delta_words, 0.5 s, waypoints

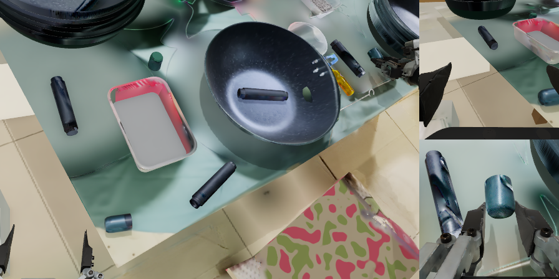R 685 651 685, -13 62 77, 94 -16 29, 28. L -54 586 143, -5 28 96, 100 2 4, 92. Camera 701, 26 84 47, 95 -30 0

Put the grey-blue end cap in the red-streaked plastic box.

R left 125 up 82 near 43 tipnear 9 cw 11 tipleft 9 close 12
